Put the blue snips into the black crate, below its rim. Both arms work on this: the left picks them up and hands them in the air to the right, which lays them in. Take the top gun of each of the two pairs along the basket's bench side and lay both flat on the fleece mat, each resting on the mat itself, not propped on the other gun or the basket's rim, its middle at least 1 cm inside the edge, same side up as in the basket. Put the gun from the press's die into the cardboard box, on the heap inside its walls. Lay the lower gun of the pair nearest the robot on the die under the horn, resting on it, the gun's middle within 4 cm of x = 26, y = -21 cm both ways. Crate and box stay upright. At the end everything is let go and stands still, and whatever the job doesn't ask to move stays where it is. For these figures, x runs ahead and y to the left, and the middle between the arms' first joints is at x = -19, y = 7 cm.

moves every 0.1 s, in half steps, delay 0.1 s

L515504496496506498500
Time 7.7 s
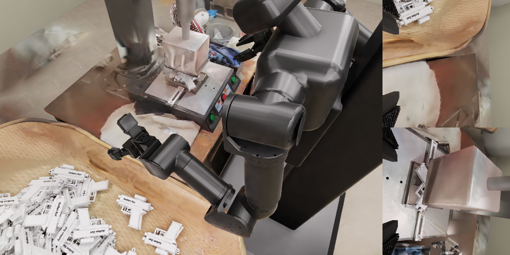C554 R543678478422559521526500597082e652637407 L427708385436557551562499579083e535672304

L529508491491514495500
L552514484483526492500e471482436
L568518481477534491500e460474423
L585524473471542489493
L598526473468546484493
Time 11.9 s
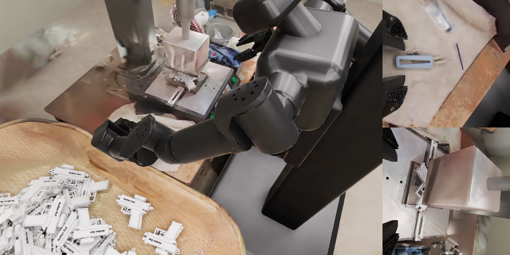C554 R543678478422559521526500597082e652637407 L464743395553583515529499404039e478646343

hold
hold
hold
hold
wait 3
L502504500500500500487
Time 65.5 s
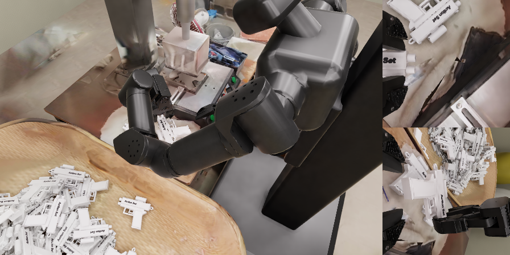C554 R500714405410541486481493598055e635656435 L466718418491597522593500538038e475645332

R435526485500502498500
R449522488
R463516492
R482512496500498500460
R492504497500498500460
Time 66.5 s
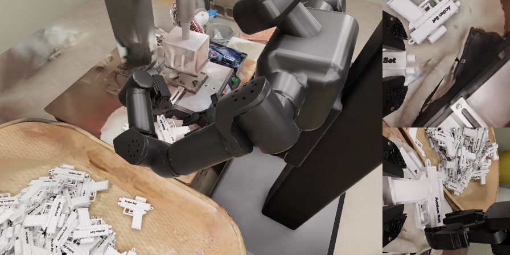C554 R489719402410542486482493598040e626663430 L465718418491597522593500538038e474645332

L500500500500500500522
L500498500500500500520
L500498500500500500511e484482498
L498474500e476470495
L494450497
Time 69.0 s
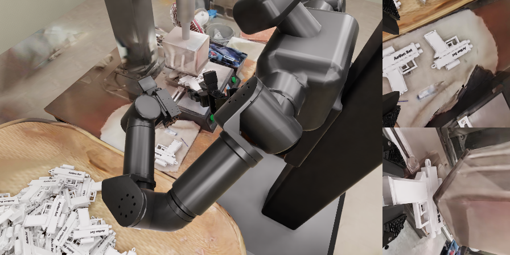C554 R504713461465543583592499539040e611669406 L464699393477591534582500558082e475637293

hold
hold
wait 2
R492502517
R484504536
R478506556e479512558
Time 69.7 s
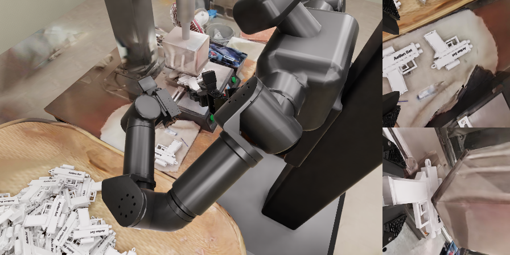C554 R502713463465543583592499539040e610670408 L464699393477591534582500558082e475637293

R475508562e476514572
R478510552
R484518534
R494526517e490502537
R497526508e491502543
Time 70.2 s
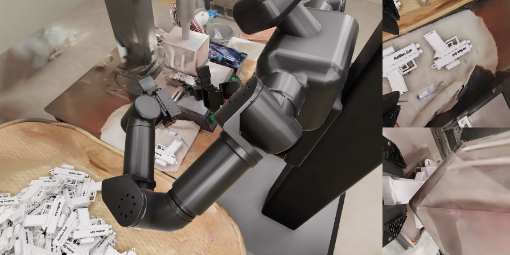C554 R498717474465543583592499539040e605672419 L464699393477591534582500558082e475637293

R496514500502498500519
R498506496500498500519
R500500498500500500517e500498520
R500500500500500500509e500500518
hold
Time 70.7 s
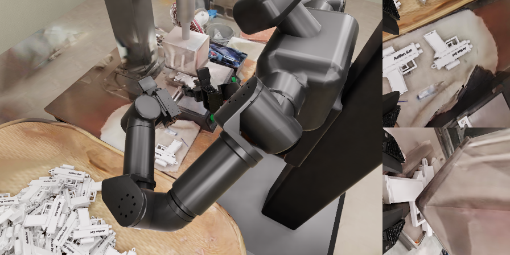C554 R498719474465542584592499539055e604672425 L464699393477591534582500558082e475637293

R498502496
R498502496
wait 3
R506488485
R511472469
R522466446502500502511
R530468431504500502511
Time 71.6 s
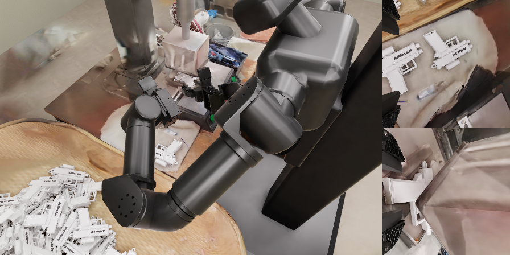C554 R500714469465541584592499539058e606671424 L464699393477591534582500558082e475637293

R530482427502500502519
R525488434502500502514
R519494452502500502514
R514496463502500502509
R508498483500500500506
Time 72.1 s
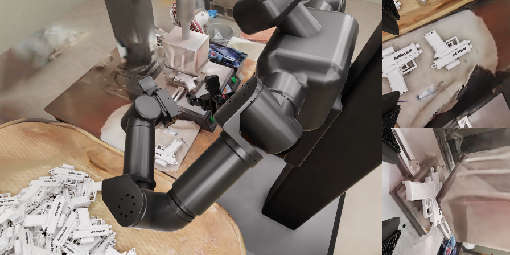C554 R505711456464538585592500539078e611670419 L464699393477591534582500558082e475637293

R505502492
hold
hold
hold
hold
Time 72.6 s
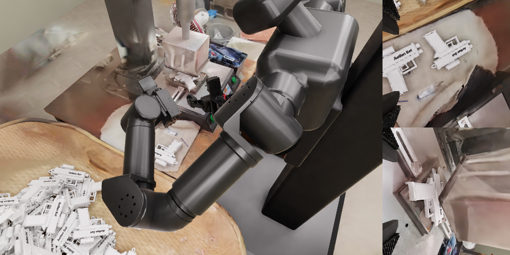C554 R506711455464538585592499539082e611670418 L464699393477591534582500558082e475638293

hold
hold
hold
hold
hold
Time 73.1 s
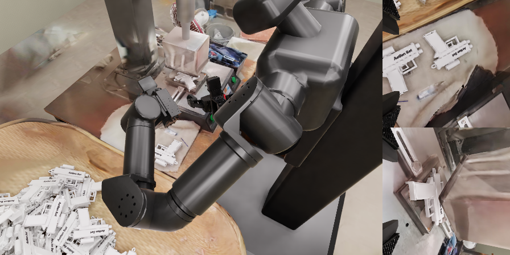C554 R506711455464538585592500539082e612670418 L464699393477591534582500558082e475638293

hold
hold
hold
hold
hold
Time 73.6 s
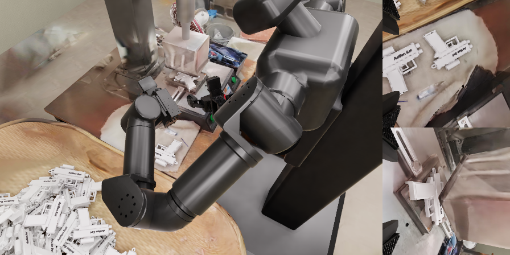C554 R506711455464538585592499539082e612670418 L464699393477591534582500558082e475638293

done
